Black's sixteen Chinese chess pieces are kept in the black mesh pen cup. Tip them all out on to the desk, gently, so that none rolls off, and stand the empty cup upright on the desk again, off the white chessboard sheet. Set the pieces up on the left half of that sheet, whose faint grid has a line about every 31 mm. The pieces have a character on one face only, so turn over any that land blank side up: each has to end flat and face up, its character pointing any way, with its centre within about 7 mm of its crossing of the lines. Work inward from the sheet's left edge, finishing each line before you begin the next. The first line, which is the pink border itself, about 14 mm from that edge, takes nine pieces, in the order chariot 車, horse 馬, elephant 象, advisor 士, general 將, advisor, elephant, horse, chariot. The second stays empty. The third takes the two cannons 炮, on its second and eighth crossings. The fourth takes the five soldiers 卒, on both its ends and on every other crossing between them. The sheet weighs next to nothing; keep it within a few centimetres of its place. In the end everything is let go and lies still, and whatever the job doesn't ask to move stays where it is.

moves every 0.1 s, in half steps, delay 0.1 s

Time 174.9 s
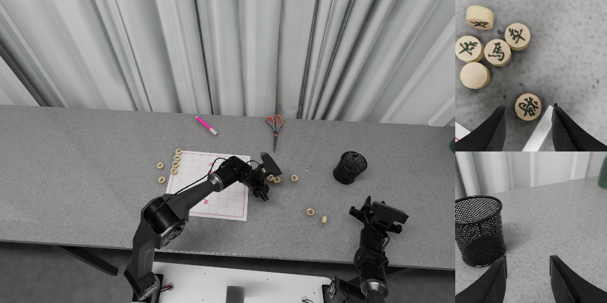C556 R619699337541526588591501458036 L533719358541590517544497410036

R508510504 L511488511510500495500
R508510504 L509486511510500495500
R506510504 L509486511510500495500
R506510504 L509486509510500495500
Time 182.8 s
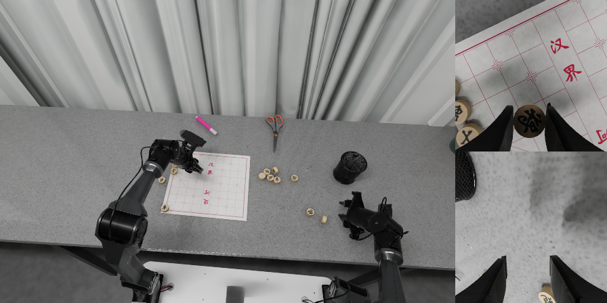C556 R597713336492581559493558419036 L466713378519593530583501444025

R451502477478504535500 L457526483488492503500
R452502475478504533500 L461526482488492503500
R452500475476502534500 L461526480488494503500
R452500475476502534500 L459526480488494503500
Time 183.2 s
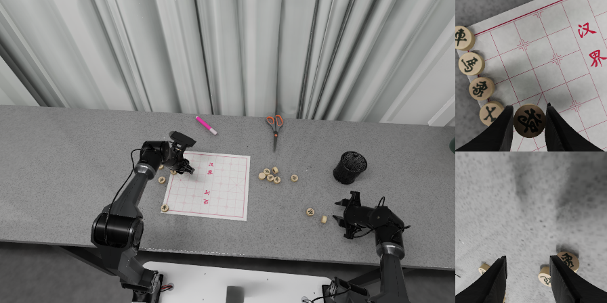C556 R592713335483584552480549415036 L458713377516594530587501450025

R457498477480500527500 L473526484488496503500
R460498476481498523500 L479526483488496501500
R460498476481498523500 L481526481488496501500
R460500474481498523500 L479526481488496501500
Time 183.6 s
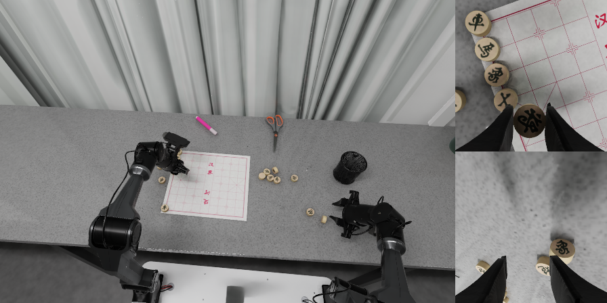C556 R590713335477585547473541413036 L454713376514594530588501453025

R460498474481498523500 L479526483490498501500
R460498474483498523500 L481528483490498501500
R460498474483496523500 L483528483488498501500
R460498474483496523500 L485526485488498501500
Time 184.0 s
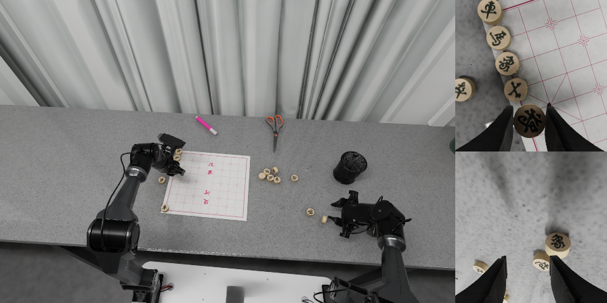C556 R589713334474586544469536412036 L450713374513595530589501455025

R464496476485496521500 L491526489490498501500
R466494476487494517500 L495526488490500501500
R468494476489494515500 L497526488490500501500
R468496476489494515500 L497526490490502501500
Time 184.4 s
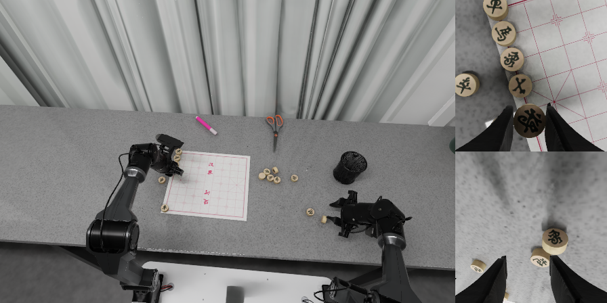C556 R588713334472586542467533411036 L449713374513595529590501456025

R468496476489494515500 L497526490490502501500
R473496478491494513500 L499526490490500501500
R479498481492494508500 L500524492490500501500
R487498487494496506500 L500520494492500498500
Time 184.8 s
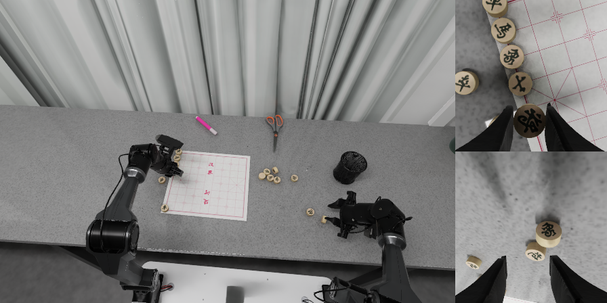C556 R585713333468586540467529410036 L449714373513595528590501456025

R492498492 L500514496
R496498496 L500508498
L502504498
hold
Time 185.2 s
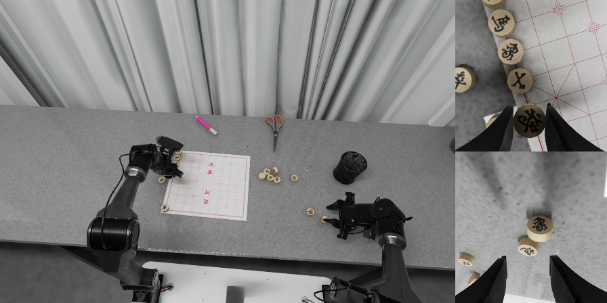C556 R584713331466586538467527409036 L448716373512596526590500456025

hold
hold
hold
hold
hold
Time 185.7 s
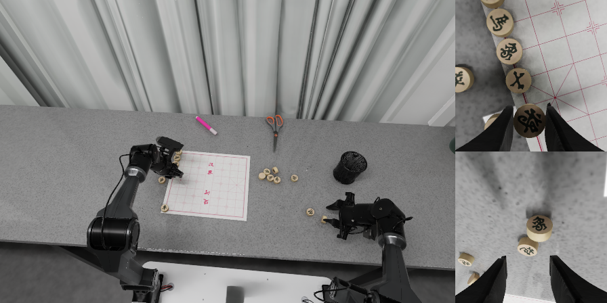C556 R584713331465586538467527409036 L448716373513596525590499456025

R500516500
R500532500
R500530498
R500534500 L500512502504500500500
R502536500500498498500 L500520502
R502536500 L498520504508500498500
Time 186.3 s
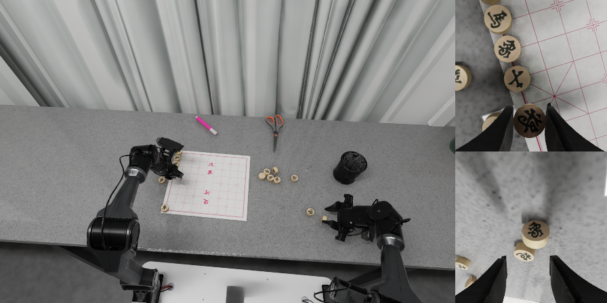C556 R584716331465586538467527410036 L449718372513596524590499456025

R502534500 L499516510510500497500
R502530500 L499512510510500497500
R502530498 L501510510512500499500
R502526498 L499504510510500499500
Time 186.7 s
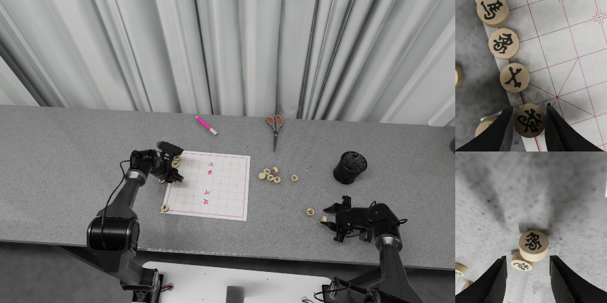C556 R583719331465585539468528410036 L448722371515596526590498456025

R502526498 L499502510510500499500
R502526498 L501502512510498497500
R502526496 L501502510510498499500
R502522496 L501500510510498499500
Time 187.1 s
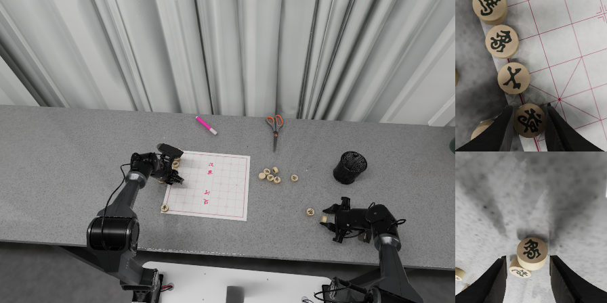C556 R584721331465585539468528410036 L448724371515595527590498456025

R502518496 L501496510508500500500
R502516496 L500496508
R502516496 L498496506
R502516496 L498496506
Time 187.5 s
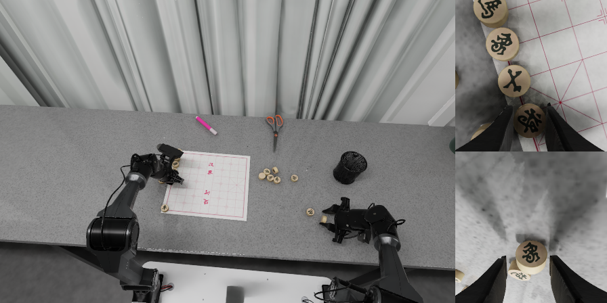C556 R584722331465585539468528410036 L449725372516594529590499456025

R502512496 L498496506
R500506498 L498496506
L500496504
L500496502
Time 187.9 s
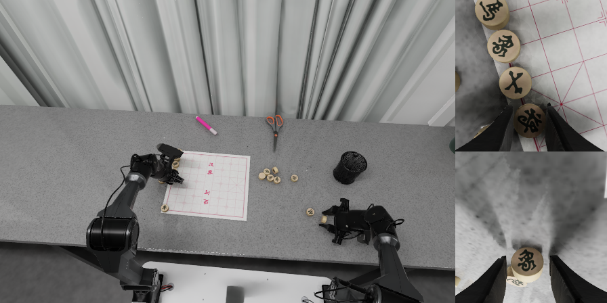C556 R584723331465586538468527409036 L448725372516594530590499456025

L500496502
L500496502
L500496502
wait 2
R500500500498498500483 L500498502500500500514
R500500500498500500483 L500498502500500500512
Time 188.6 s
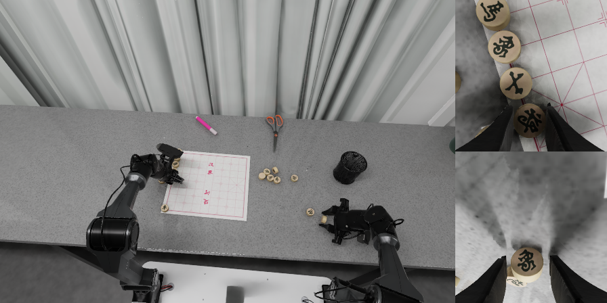C556 R584723331465586538468527409032 L448724372516594531590499456027

R500500500500500500491 L500498502500500500506
R502498502500500500494
R502500500500500500494
R500500500500500500495
R502476500500500500505 L500466498
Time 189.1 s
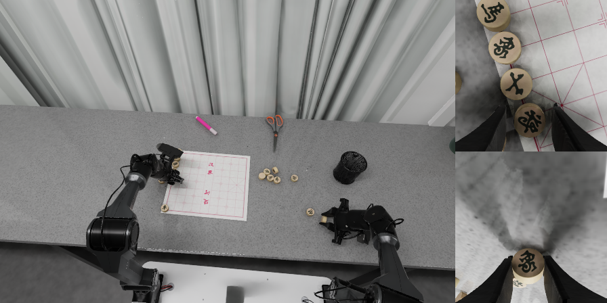C556 R584724331465586537468527409024 L448724373516594531590500456036

R500452500 L500432498
R500448498 L500442494
R500456496 L498470492
R500466496 L497496490
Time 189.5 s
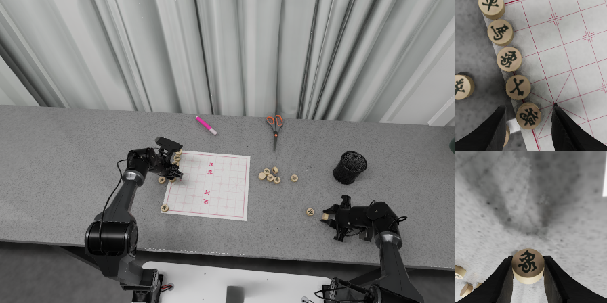C556 R584719332465586537468526409024 L449716373516593532590500456036

R502470496 L496502492
R502472496 L498502494
R502472498 L498502496
R502474498 L498502496
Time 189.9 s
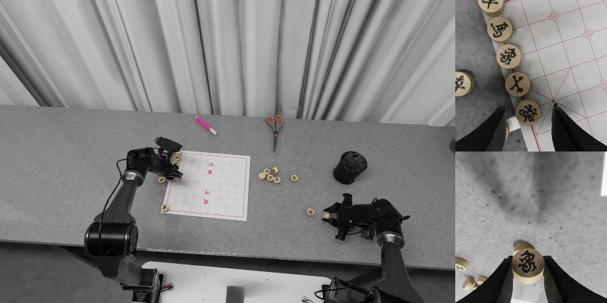C556 R583715331464586536468525409024 L449716373516594531590499456036

R502478498
R504484498
R504488498
R504490498
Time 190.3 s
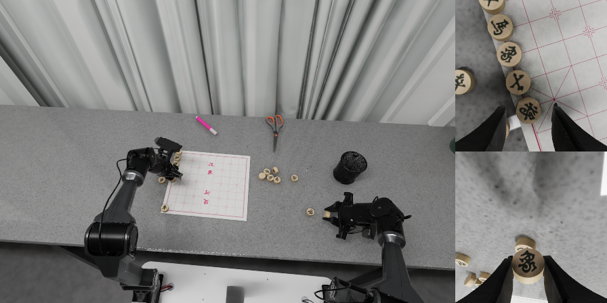C556 R583713331464586536468525409024 L449716373516594531590500456036

R504490498
R502490498
R502492500
R502494500
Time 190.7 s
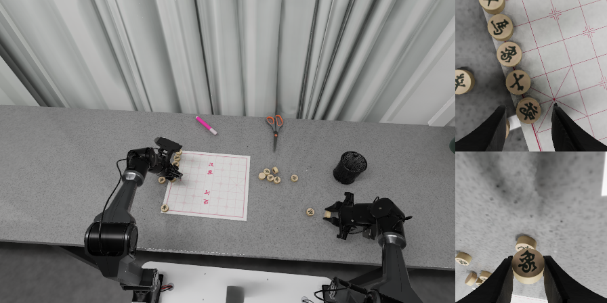C556 R583713331465586537468526409024 L449716373516594531590500456036

hold
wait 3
R500502502502496496500
R500506508503484488500
R499512520508464473500
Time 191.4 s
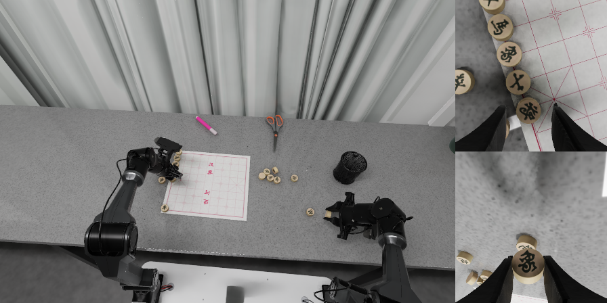C556 R584712331465586537469526409024 L449716373516594531590500456036

R496518534515442457500
R493522551521424445500
R484520569528410434500
R467514584538396428500
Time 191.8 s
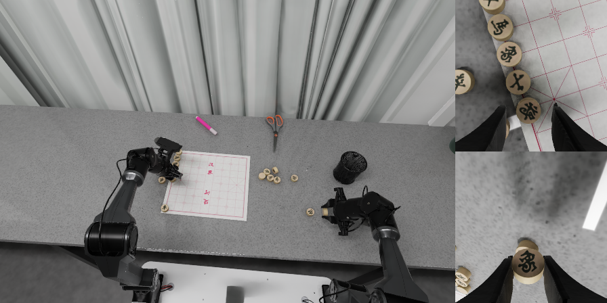C556 R582714335473591533507536407024 L449716373516594531590500456036

R444504598545384423500
R418492603554374425500
R388478603560370426500
R363468592564370432500
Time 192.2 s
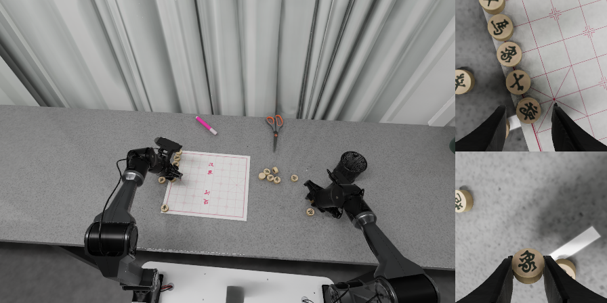C556 R571717348484591538574536443024 L449716373516594531590500456036

R344460576566376440500
R339456558565384450500
R348454539560398462500
R369454526552418473500
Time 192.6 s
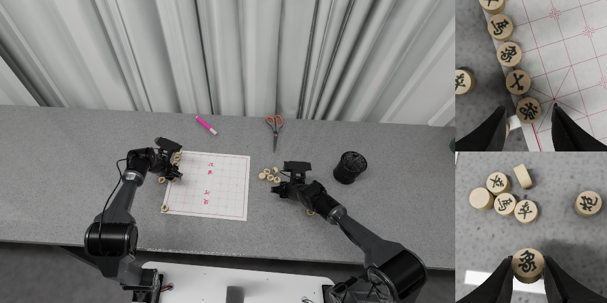C556 R547715356481585550598515512025 L449716373516594531590500456036

R407458518541444485500
R445462517530466494500
R469464518524480501500
R477464517520486503500
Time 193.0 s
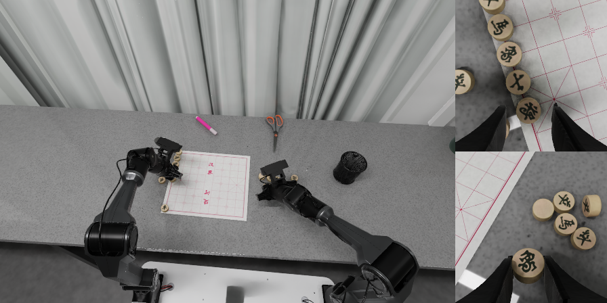C556 R536714357475581553592503539025 L449716373516594531590500456036

R479464515518490503500
R481464515518490503500
R481466515518490505500
R485472513516492505500
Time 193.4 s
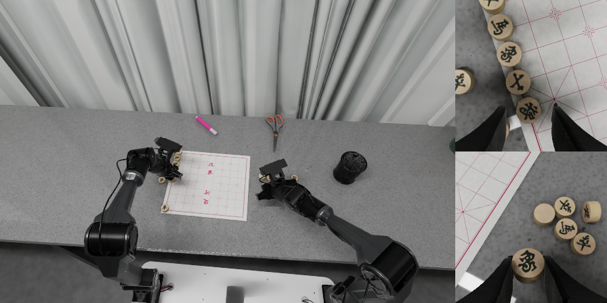C556 R535713358474580554591501541025 L449716373516594531590500456036

R489476509512494503500
R494484504508496502500
R498490500
R498492500
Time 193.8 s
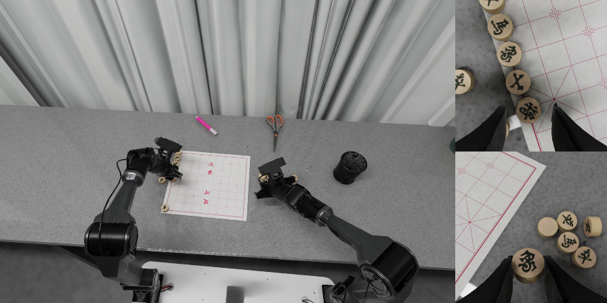C556 R533711359472577558590500544025 L449716372516594531590500456036

hold
hold
hold
R502518502500502500500
R500558506
